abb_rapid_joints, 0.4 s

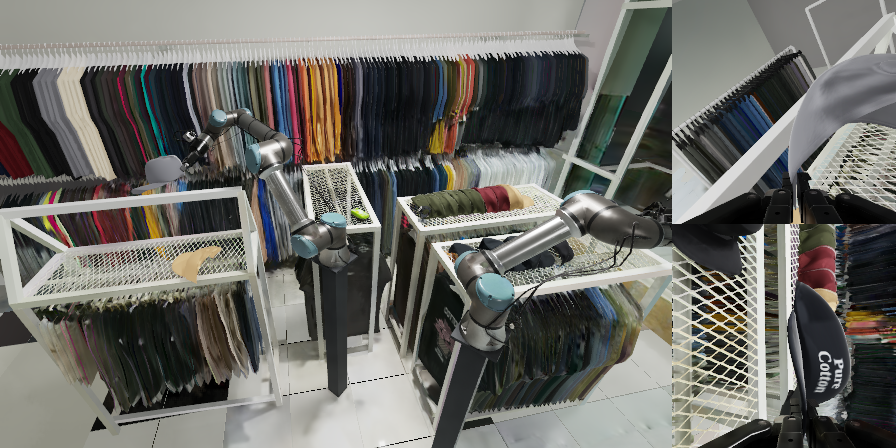R joints 44 -35 40 -86 -28 -10, 834 -675 221, 57 67 -47, 31 35 88, 7. L joints 176 -47 35 -37 -33 74, -311 1023 383, -87 -29 -41, -8 89 -45, 7. Camera -915 -466 945, 64 56 -53, 65 -76 -2
T_ROB_R: MoveAbsJ [44.4,-35.0,40.5,-86.2,-28.4,-10.2], vmax, fine, tool0;
T_ROB_R: g_MoveTo 6.7;
T_ROB_L: MoveAbsJ [176.1,-47.5,35.3,-36.6,-32.5,73.9], vmax, fine, tool0;
T_ROB_L: g_MoveTo 7.5;

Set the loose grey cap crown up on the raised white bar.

T_ROB_R: g_MoveTo 0.2;
T_ROB_L: MoveAbsJ [182.5,-41.9,26.2,-36.1,-28.0,58.4], vmax, fine, tool0;
T_ROB_L: g_MoveTo 0.0;
